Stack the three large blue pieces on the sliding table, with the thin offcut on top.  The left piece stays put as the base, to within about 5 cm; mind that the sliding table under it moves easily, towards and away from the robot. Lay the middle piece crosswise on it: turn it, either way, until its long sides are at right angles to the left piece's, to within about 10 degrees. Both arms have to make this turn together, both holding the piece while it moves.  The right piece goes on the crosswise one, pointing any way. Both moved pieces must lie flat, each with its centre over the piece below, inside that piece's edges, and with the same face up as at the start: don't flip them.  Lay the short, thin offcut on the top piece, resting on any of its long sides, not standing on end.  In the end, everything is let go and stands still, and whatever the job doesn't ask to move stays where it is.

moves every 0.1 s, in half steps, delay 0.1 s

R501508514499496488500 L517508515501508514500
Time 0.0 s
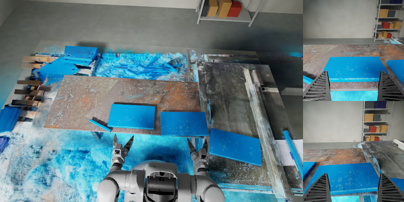C559 R582809360507536593600502492119e551760202 L455811368508539592600501491119e437756208

R502518530498490474500 L534518530502516528500
R501522538498488470500 L543522539504520532500
R499522540498488470500 L543520541504520532500
R499522542496488470500 L543518541504520532500
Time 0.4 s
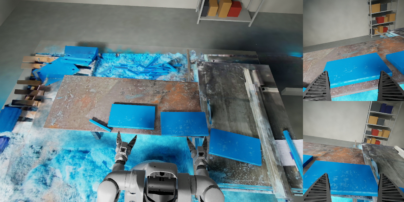C559 R583813367508536593598482499119e557767205 L462816374511540591595522479119e430764215

R501520544496488468500 L543518543506520532500
R501518546498488468500 L545518545506520532500
R501520546498488470500 L545518545506520532500
R503522548498488470500 L545516547506522534500
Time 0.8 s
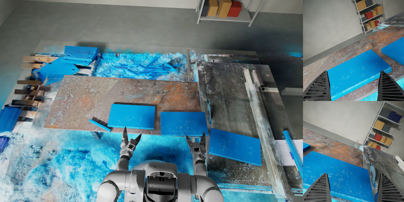C559 R583817375508536593591460508119e567777211 L471820382514539591584543468119e422776228

R504520550498488468500 L547518547506522534500
R504520550498488468500 L546516549506520532500
R504518552498488468500 L546516551508520531500
R504520554496488468500 L544514553508520530500
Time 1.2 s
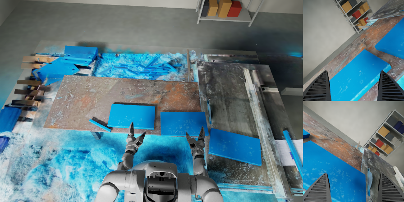C559 R584821384509536593581443515119e576784219 L480824389519539590569560459119e416784243

R504518556496488468500 L544514551508520530500
R506516556498488468500 L544510551508520530500
R506516556496488468500 L546510553508520530500
R506516554494488468500 L544508553508520531500
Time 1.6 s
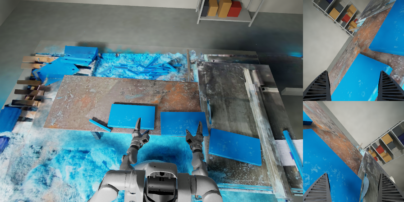C559 R584826395509537592563426524119e587791232 L492829399525540588546576453119e413791264

R510512555496488468500 L542508553508520531500
R510510553494490470500 L542506555508520531500
R510510553492490470500 L544506555508522531500
R512506555492488469500 L542502555508522530500
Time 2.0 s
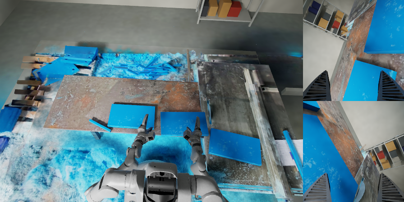C559 R585830405509541591543416533119e596794245 L502832408529543586520585451119e413793283

R512508557492488469500 L546502555506522530500
R512508561490488471500 L548502555506522528500
R515506563490488471500 L546498557506520526500
R517500567490490475500 L546502555504518524500
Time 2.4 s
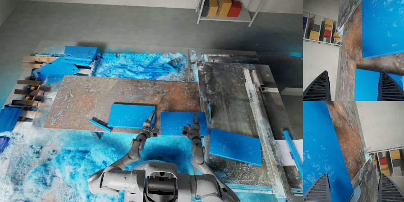C559 R585834415509546588522413544119e604795260 L511835417534547582495587452119e415792300

R517502567488492479500 L548500557502518522500
R515500567491494483500 L546500557501516518500
R511500567491494487500 L546498559499514514500
R509502568490496495500 L544504559495510510500
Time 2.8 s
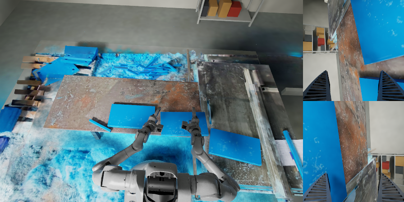C559 R587838427510553584509415553119e606795276 L520837427536553577478585452119e421790314

R509500568490498499500 L544502559494506506500
R505506564488500501500 L546504557490504507500
R503506564486500503500 L546506557488504507500
R503504566486500503500 L542500561488504507500
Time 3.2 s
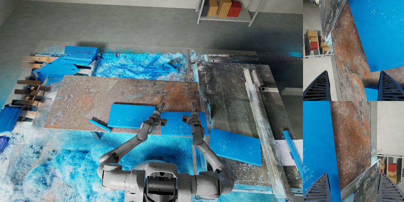C559 R589840439510561578508421561119e605794291 L529840438536560572472580447119e430787327

R503504566484500503500 L540504559484504507500
R499498542490500503500 L527496538492504505500
R499494538492500503500 L524494534492502505500
R499508536488500501500 L524506534488502507500
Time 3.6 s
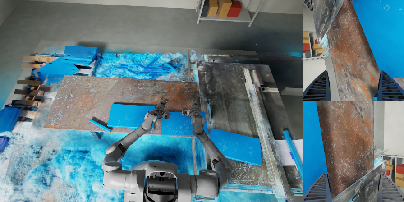C559 R590841448509568573510427567119e601791304 L534842447534568566467574441119e439781338

R501502540488500501500 L525498538490502505500
R498496526494500502500 L516496523494502502500
R497496520496500502500 L513498517494502502500
R497506518492500503500 L513502517494502504500
